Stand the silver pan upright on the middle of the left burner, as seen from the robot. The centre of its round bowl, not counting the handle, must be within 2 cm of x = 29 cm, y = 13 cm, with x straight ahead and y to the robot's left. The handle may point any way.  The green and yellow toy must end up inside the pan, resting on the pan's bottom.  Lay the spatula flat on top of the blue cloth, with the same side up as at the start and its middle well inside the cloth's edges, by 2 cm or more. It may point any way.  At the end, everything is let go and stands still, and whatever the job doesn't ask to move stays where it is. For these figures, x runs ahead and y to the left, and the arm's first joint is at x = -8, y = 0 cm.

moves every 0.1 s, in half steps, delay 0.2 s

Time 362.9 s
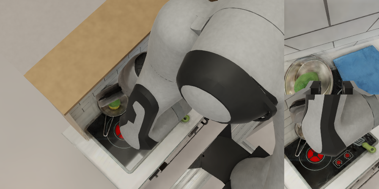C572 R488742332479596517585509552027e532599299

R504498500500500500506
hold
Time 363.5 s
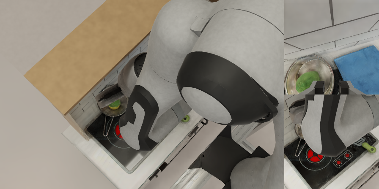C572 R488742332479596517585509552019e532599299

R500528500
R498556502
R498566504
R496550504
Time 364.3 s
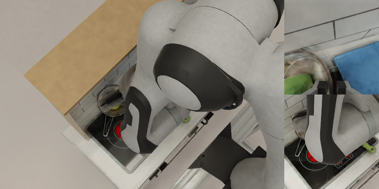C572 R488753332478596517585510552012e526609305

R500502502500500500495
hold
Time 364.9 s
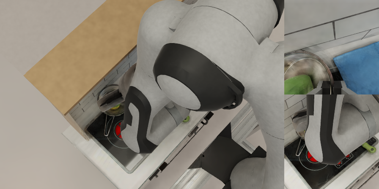C572 R488753332478596517584510553004e526608305

R525480418500464500500
R524498428500472500500
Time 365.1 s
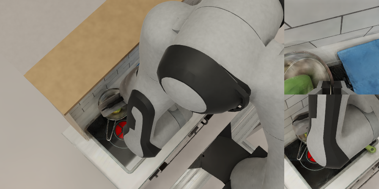C572 R489750327477596516581510558004e527606303

R518500444500482500500
R507498473500490500500
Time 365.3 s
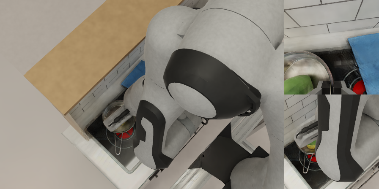C572 R492749318476596512573510568004e528604301

R501498490
R499498506
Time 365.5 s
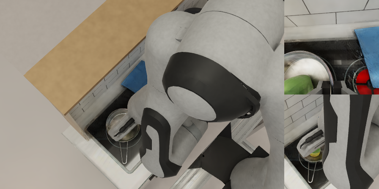C572 R493749313475596511569509572004e528604301

hold
hold
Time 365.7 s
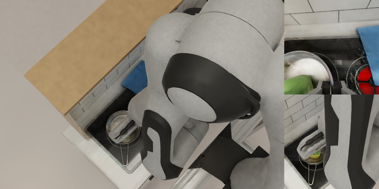C572 R493749313475596511569510572004e528604301

hold
R500514500
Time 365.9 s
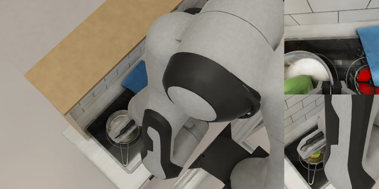C572 R493749313475596511569510572004e528604301

R500530500
R500528500
R500514502
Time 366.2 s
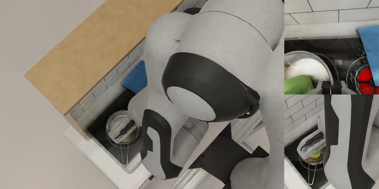C572 R493750313475596511569510572004e527605301

R500500502502500500514
R500502500500500500513
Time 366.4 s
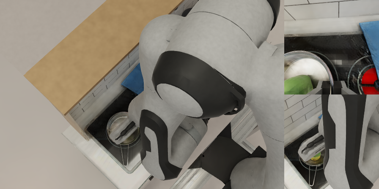C572 R493753313475596511569510572004e525608303

R500502500500500500511
hold
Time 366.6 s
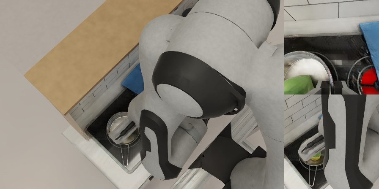C572 R493753313475596511568510572012e525608303

hold
hold
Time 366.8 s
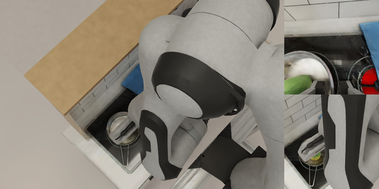C572 R493753313475596511568510572017e525608303

R502470500
R504438500
R540420500499494492506
R574430502498490484506
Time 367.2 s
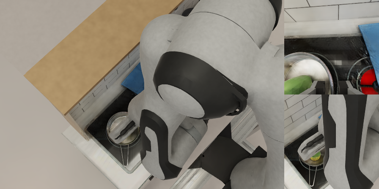C572 R493750314475596511568510572017e527605301

R602470507496486479515
R606496510496484479512
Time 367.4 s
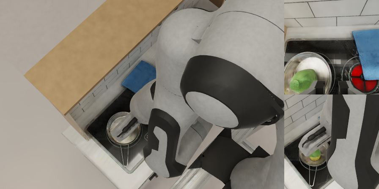C572 R498742314478597510567507574019e535596296

R598516509496488481514
R584514507496490485508
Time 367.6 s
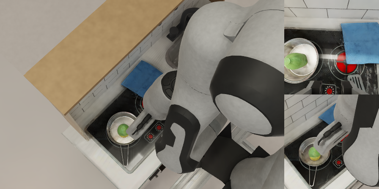C572 R508740314485599508563504577029e541591294

R564510503497492492509
R554508506498494496500
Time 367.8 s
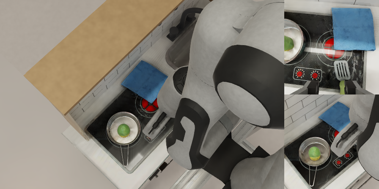C572 R518742315491599506560501580036e543591295

R530504503
R508504499
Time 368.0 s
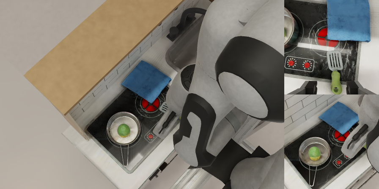C572 R524743316494600504558500581039e545591297

hold
hold
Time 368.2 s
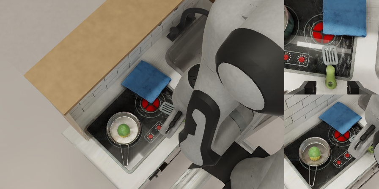C572 R527743316494600504557500582040e545592298

hold
hold
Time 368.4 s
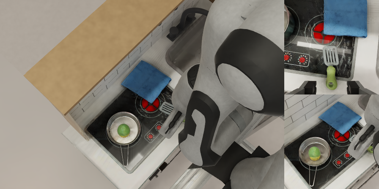C572 R527743316494600504557500582040e545592298

R500522500500504500500
R500546500500506500500
R500560500
R498554502
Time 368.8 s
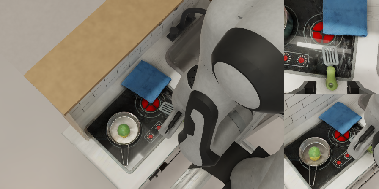C572 R527746316494600504559500581040e543594301

R498534502
R498526500
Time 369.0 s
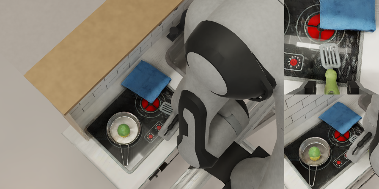C572 R527752316494600504559500580040e537601306

R500516500500500500495
R500508500500500500495
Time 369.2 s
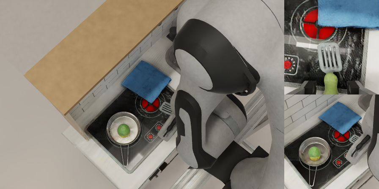C572 R527755316494600504559500580040e534605309

R500500502500500500491
R500498500500500500491
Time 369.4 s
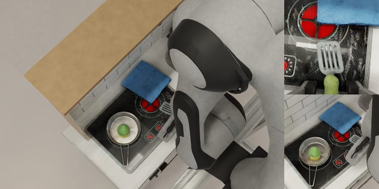C572 R527757316494600504559500580035e533607310

R500498500500500500491
R500498500500500500491
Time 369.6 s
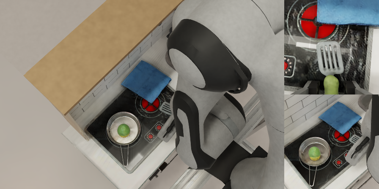C572 R527757316494600504559500580026e533607310

R500498500500500500491
R500498500500500500492
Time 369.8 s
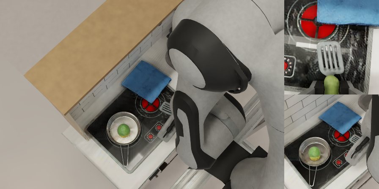C572 R527757316494600504559500580019e533607310

R500498500500500500492
R500500500500500500495
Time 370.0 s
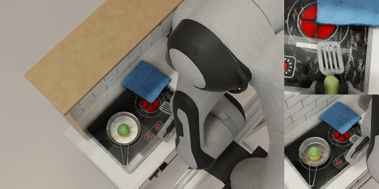C572 R527757316494600504559500580018e533607310

R500500500500500500506
hold
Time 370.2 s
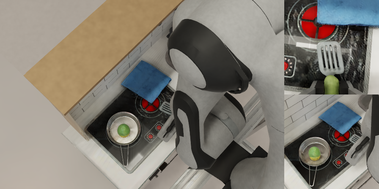C572 R527757316494600504559500580018e533607310

R495476508
R488452515
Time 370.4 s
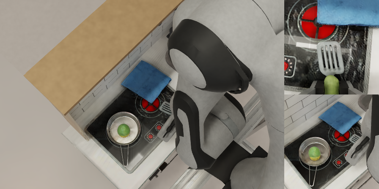C572 R527757316494600504559500580018e533607310

R462450548506500505500
R440472572511500509500
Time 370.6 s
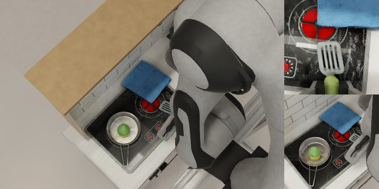C572 R526754317494600505560500580018e535604308

R435500581511500511500
R444508570509500509500
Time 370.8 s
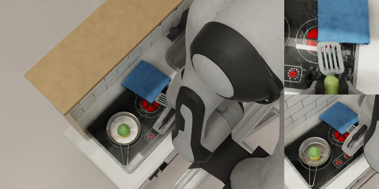C572 R521748322491599508560499580018e539598304

R458502556507500507500
R461502544506500505500
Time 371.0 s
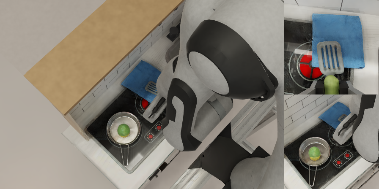C572 R515749330488599511560498580018e538600306

R479504522
R493504507
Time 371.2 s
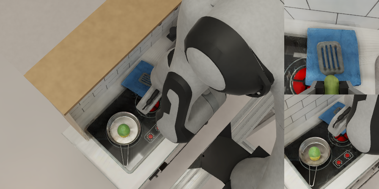C572 R511749336485598514560497580018e538601307

hold
hold
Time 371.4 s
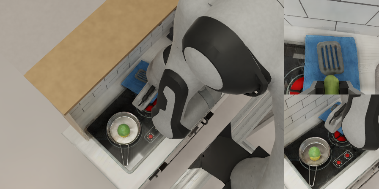C572 R509749338485598514560497580018e537602308

hold
hold
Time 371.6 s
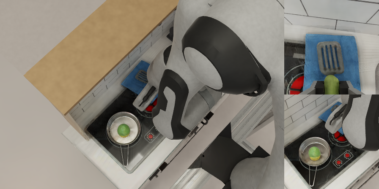C572 R509749338485598514560497580018e537602308

hold
R500514500
R500528502
R500532502
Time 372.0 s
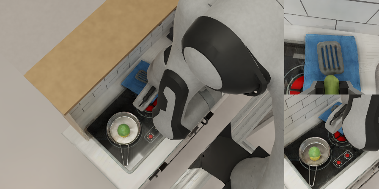C572 R509749338485598514560497580018e537602308

R500524502
R498508500
